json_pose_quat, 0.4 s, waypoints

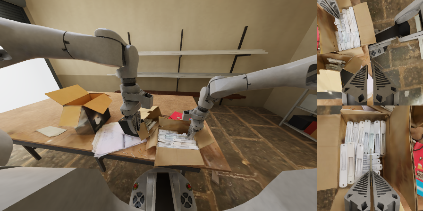R 231 -190 82, 11 13 -99, 99 -12 10, 7. L 113 144 245, 0 0 -100, -96 29 0, 18. Base. Camera -242 24 566, 89 1 -45, 1 -100 0
{"right": {"position": [0.231, -0.190, 0.082], "rotation": [0.010, -0.743, -0.663, -0.085], "gripper": 0.007}, "left": {"position": [0.113, 0.144, 0.245], "rotation": [0.002, -0.595, 0.804, 0.000], "gripper": 0.018}, "base": [0.000, 0.000, 0.000]}

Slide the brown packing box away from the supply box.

{"right": {"position": [0.233, -0.191, 0.082], "rotation": [0.010, -0.744, -0.663, -0.085], "gripper": 0.022}, "left": {"position": [0.112, 0.144, 0.244], "rotation": [0.001, -0.594, 0.804, 0.001]}, "base": [0.000, 0.000, -0.001]}
